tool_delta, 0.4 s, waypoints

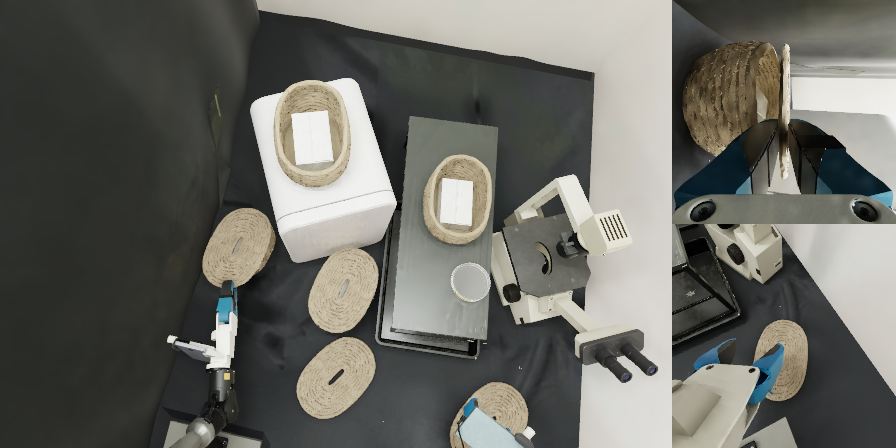R 363 1117 -159, 45 77 46, 77 -7 -64, 73. L -273 1114 162, -7 18 98, -1 -98 18, 6. Camera 1232, 0 96 28, 100 0 0

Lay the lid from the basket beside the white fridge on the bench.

R500500500500500500499 L504527498491501500494
